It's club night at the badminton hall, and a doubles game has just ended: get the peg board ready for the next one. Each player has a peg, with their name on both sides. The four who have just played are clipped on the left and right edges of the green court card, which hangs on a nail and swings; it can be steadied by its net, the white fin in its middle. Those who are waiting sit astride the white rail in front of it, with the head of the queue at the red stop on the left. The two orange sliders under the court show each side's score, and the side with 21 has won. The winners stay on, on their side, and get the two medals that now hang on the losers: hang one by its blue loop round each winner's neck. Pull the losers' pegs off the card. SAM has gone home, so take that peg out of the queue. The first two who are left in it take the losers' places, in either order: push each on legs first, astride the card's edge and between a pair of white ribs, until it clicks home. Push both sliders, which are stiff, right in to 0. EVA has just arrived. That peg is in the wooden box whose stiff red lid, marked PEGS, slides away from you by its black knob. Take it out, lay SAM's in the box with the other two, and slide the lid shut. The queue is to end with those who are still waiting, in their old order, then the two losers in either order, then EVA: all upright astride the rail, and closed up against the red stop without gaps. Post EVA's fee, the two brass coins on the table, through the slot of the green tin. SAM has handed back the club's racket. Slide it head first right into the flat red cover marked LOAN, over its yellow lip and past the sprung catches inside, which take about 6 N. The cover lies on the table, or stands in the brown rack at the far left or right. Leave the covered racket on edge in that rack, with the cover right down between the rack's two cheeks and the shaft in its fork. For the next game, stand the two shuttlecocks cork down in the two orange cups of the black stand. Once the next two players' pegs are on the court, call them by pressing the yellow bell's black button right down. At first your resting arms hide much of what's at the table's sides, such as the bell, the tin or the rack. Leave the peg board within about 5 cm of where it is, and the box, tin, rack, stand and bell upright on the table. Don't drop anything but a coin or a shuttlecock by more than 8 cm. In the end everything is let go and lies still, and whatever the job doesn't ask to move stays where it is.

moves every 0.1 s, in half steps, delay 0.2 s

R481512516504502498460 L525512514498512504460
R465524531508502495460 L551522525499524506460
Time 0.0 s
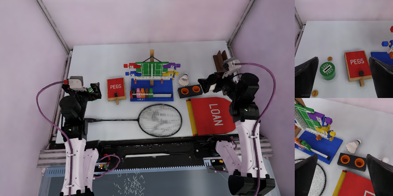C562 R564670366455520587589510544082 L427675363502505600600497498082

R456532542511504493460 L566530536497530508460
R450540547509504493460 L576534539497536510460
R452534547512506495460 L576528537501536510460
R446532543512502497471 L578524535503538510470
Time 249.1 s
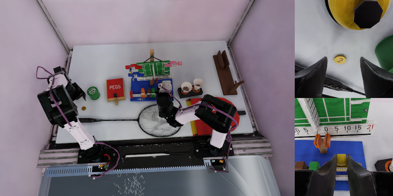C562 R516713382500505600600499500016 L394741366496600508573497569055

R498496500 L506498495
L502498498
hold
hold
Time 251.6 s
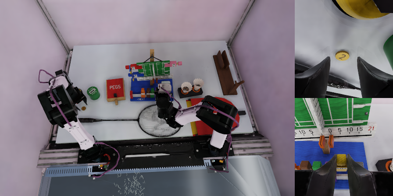C562 R515711380499505600600500501016 L396742363499600506572497569045

hold
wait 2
R506518497484500497490 L500506500498498498500
R510532495471500493490 L500510498496498498500
R512534497469500491490 L500510498
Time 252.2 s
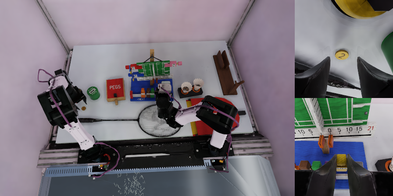C562 R515712380500505600600499500016 L396741363498600507573497569045

R504522502470498497490 L501518494494498497500
R505520506468498497490 L503524492489498495500
R505518508474498498490 L503526492489498495500
R505508508478498500490 L503528492489500495500
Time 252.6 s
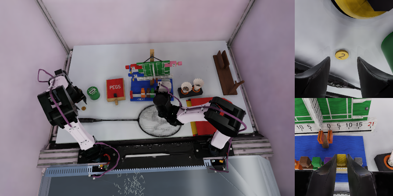C562 R515713379500518598600498500016 L396741363498600507573497569045

R503508506482498502490 L503526492489500495500
R501506508484498501490 L503522494492498497500
R499500510488500503490 L503522494492498497500
R501500508492500503490 L503524492489498495500
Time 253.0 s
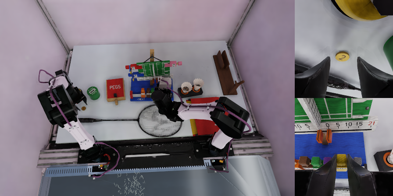C562 R515712380500526597600499500016 L396743363499600505572497569045

R501502506494500503490 L505528489489498495500
R503504506 L505528489489500495500
R503502506 L503522492492500497500
R501498508 L503520494492500497500
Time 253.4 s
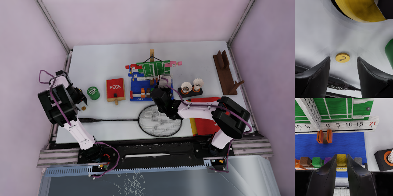C562 R515712380500528596600499500016 L396744362500600503572498569045

R501498508 L503518494492498497500
R498496504 L503518494492498497500
L503518494492498497500
L502514496494498497500
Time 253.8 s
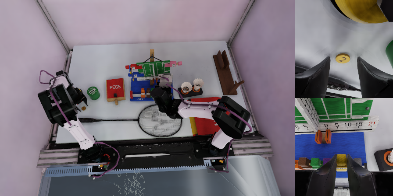C562 R516712381500529596600500500016 L396745362500600503572498569045

L502514496494498497500
L502514496
L502512496
L502514496
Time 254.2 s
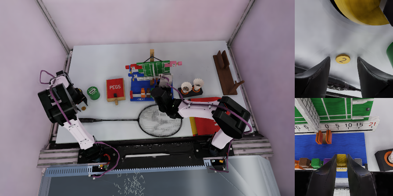C562 R515712381500529596600501500016 L396745362501600502572498569045

L502514496
L502512496
L502512496
L502514496
L502514496
R500498504 L502514496496500498469
R499498510 L502512496496498498469
R499498508 L502514496496498498476
R501500508 L499512494496500500489
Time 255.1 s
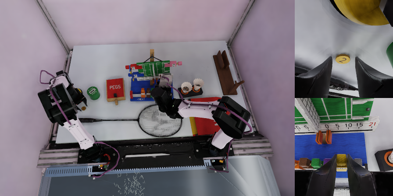C562 R515712381500529596600501500016 L397745362501600502572498569025

R503506506 L499512494496500500489
R502506504 L499512494496500500489
R502506504 L500482496
R502506504 L498452498498500502490
R502506504 L498454498
R500506502 L499430508509498513490
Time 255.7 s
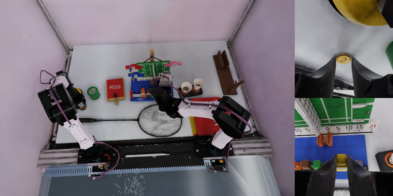C562 R515711381500529596600502500016 L397744362502600500572499569025

R500506500 L502410520520496522490
R498506500 L503404536535496533490
R498506500 L505402550546496538490
R498506500 L508414547550496542490
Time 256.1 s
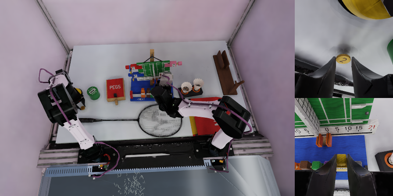C562 R515711382500529596600502500016 L396737364493600505572501569025

R500506500 L508428543548494544490
R500506500 L508434543550492544490
R500506500 L509428549554492545490
R500504500 L507422556559490547490
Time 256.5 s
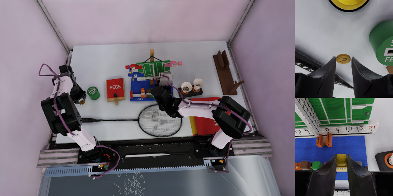C562 R515711382500529596600502500016 L399730367475594522573503569025

R500504500 L506420560561490547490
L506420562563490546490
L506420562564488544490
L506420562566488544490
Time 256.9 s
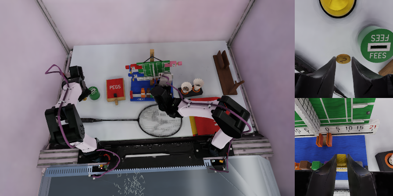C562 R515712382500529596600501500016 L402726372460583538573504569025

L508416566568488542490
L514418567570488542490
L520420568572490542490
L521440556561492534490
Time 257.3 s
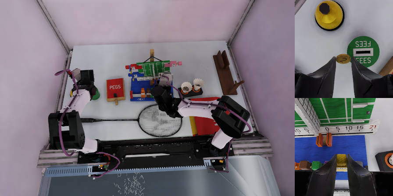C562 R515712382500529596600501500016 L406722379444562555572504569025

L516456543551494527490
L507470533538494521490
L504476524530494515490
L502474518525496510490
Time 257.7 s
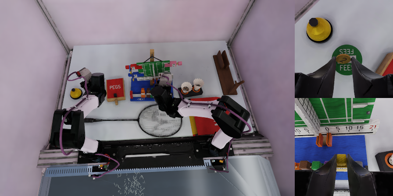C562 R515712382500529596600501500016 L410723383437545563572503569025

L501474514521496506490
L499478510516498504490
L501486508514498505490
L502490504511500505490
